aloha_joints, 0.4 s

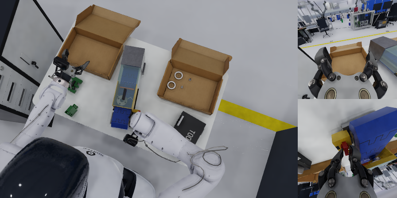R joints -18 -53 -10 -110 -127 -57 -7, 352 -55 93, 14 28 -95, 8 95 29, 16. L joints 100 -66 -91 -104 76 -1 0, 526 313 234, 99 -11 7, -10 -98 -15, 109. Camera 174 -186 1321, 24 9 -97, 36 -93 1
[1.743, -1.145, -1.588, -1.815, 1.319, -0.019, 0.002, 1.00, -0.317, -0.917, -0.173, -1.920, -2.216, -0.997, -0.129, 0.15]

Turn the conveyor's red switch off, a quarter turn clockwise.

[1.743, -1.145, -1.588, -1.815, 1.319, -0.019, 0.002, 1.00, -0.403, -0.918, -0.073, -1.910, -1.444, -0.984, 0.559, 0.13]
